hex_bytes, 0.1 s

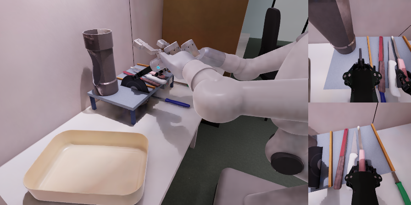R 26 413 957, -56 66 50, 67 1 74, 24. L -97 374 821, -71 58 40, 49 0 87, 6. Camera 541, 0 54 84, 100 0 0

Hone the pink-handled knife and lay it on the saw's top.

800800800800800800FFF800800800800800800FFF
